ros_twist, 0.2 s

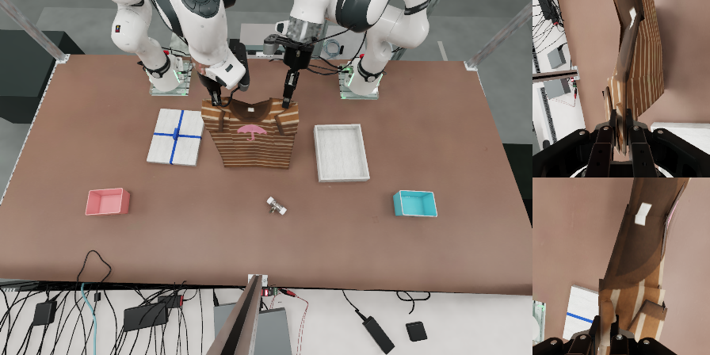R 400 -138 414, -15 -13 -98, 97 17 -17, 14. L 418 87 419, 50 -17 -85, -83 17 -53, 13. Camera 872 33 1034, -31 -1 -95, -2 100 0

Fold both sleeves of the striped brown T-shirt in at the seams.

right_twist: {linear: {x: -0.086, y: 0.001, z: -0.026}, angular: {x: 0.03, y: 0.04, z: -0.03}}
right_gripper: {position: 0.000}
left_twist: {linear: {x: -0.095, y: 0.000, z: -0.027}, angular: {x: 0.02, y: -0.03, z: 0.01}}
left_gripper: {position: 0.000}
